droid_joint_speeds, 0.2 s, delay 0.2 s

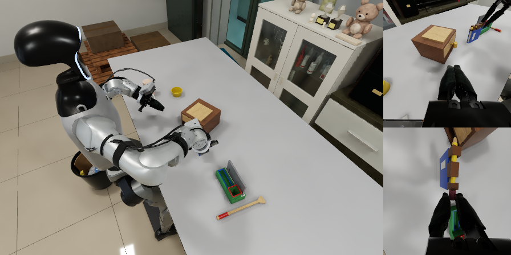R joints -60 -79 77 -12 34 29 37, 311 -173 97, 34 31 -89, 94 -16 31, 11. L joints 11 28 0 -43 -9 53 -40, 255 93 109, 64 -64 -43, -70 -71 0, 0. Camera 63 -555 719, 31 59 -74, 89 -46 0

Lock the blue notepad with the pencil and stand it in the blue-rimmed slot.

[0.41, -0.06, -0.16, 1.44, 0.01, -1.73, 0.02, 1.00, 0.00, 0.00, 0.01, 0.00, -0.01, 0.00, 0.00, 1.00]
